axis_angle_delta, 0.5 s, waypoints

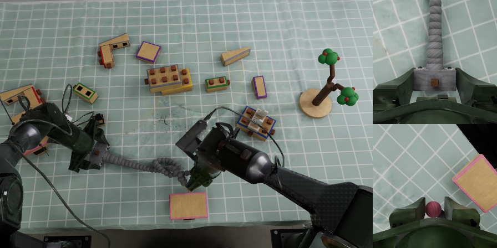R 186 -67 85, 3 3 -100, -72 69 0, 29. L 260 222 20, -11 -34 -93, -95 31 0, 63. Camera 3 -12 856, 38 -1 -93, -3 -100 0

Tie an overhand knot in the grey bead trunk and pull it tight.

right position: -0.5 -6.8 0.2; rotation: -0.63 0.48 -0.60 1.9; gripper: 0.0
left position: 0.0 -0.1 0.4; rotation: 0.17 -0.97 0.17 0.8; gripper: 2.2
